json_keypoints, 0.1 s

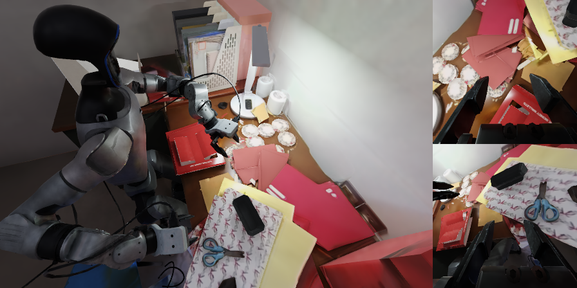R 125 -295 128, 81 14 -57, -11 -92 -38, 47. L 315 -79 116, 47 -49 -73, -80 -58 -13, 66. Camera 150 -427 647, 18 57 -80, 95 -30 0
{"right": {"points": [27.6, -311.9, 196.2, 128.4, -264.5, 140.4, 121.1, -325.9, 115.1]}, "left": {"points": [257.9, -19.6, 203.2, 280.2, -103.8, 110.2, 349.0, -53.7, 120.9]}}

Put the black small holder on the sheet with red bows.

{"right": {"points": [19.7, -300.7, 190.0, 120.4, -250.0, 137.6, 114.1, -308.9, 109.4]}, "left": {"points": [261.3, -6.2, 208.3, 285.0, -92.9, 117.8, 352.7, -40.2, 126.1]}}
